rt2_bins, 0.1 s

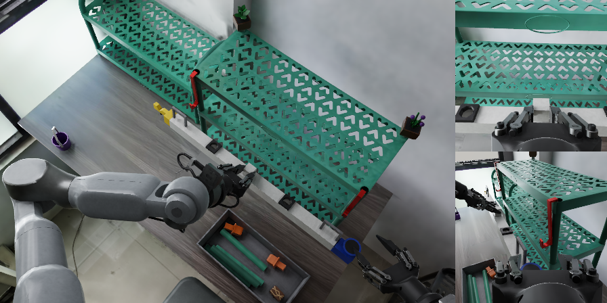R 519 -154 383, 39 78 -49, 90 -44 0, 64. L 527 178 314, 75 -6 -66, -4 -100 4, 26. Camera 155 -40 1320, 34 27 -90, 62 -79 0

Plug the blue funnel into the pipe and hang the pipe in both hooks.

0 129 126 130 128 128 128 73 128 126 129 128 128 128 255
